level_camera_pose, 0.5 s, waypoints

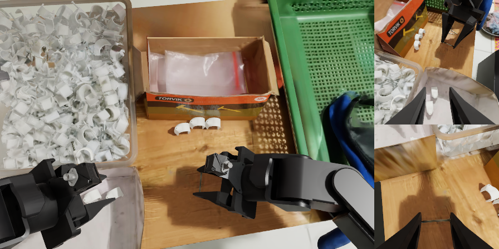R 89 661 104, -72 69 10, 17 5 98, 39. L -68 574 77, 68 67 30, 41 0 -91, 32. Camera 709, 9 95 30, 100 -9 0
R522665276428569510517505598039 L483643269568567530541500409032

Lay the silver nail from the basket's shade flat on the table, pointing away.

R521668277429570498504507600035 L483643269568567530541500409033
